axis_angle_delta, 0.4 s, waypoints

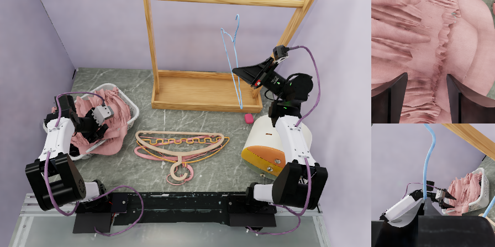R 340 -185 440, 55 80 23, 55 -15 -82, 3. L 276 340 123, 45 -39 -80, -79 -59 -16, 54. Camera -186 10 966, 52 -4 -86, 0 -100 4

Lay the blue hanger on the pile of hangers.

right position: -2.9 4.6 -7.4; rotation: -0.76 -0.51 0.40 25.4; gripper: 0.0
left position: 1.1 0.8 -1.3; rotation: 0.56 -0.83 0.02 13.9; gripper: 5.4
